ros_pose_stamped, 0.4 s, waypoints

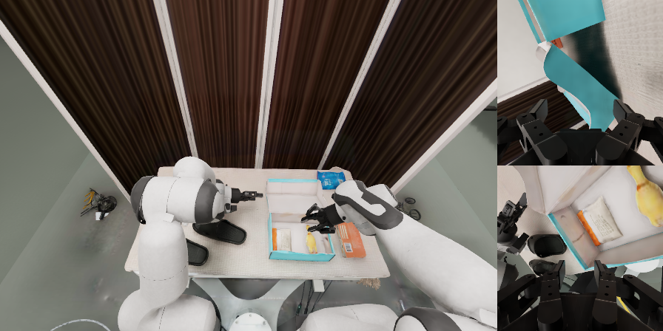R 352 -197 224, 0 62 -79, -53 -67 -52, 39. L 543 8 104, 22 -92 -33, 31 38 -87, 85. Camera -61 52 1060, 65 1 -76, 6 -100 3
right_pose: {position: {x: 0.3523, y: -0.1970, z: 0.2245}, orientation: {x: -0.909, y: 0.260, z: 0.091, w: 0.314}}
right_gripper: {position: 0.0387}
left_pose: {position: {x: 0.5432, y: 0.0085, z: 0.1045}, orientation: {x: 0.068, y: 0.812, z: -0.551, w: 0.180}}
left_gripper: {position: 0.0849}

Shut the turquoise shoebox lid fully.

right_pose: {position: {x: 0.3423, y: -0.1963, z: 0.2439}, orientation: {x: -0.885, y: 0.364, z: 0.106, w: 0.272}}
left_pose: {position: {x: 0.5408, y: -0.0125, z: 0.0965}, orientation: {x: -0.016, y: 0.802, z: -0.583, w: 0.131}}
left_gripper: {position: 0.0850}
